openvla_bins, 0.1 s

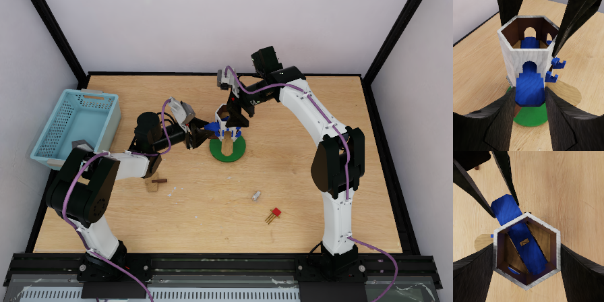R 5 -112 948, -82 25 52, 4 -87 49, 70. L -55 -71 953, 88 -38 29, 48 76 -44, 33. Camera 963, 1 -50 -87

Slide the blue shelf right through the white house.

128 128 128 128 128 128 168 128 128 128 128 128 128 1
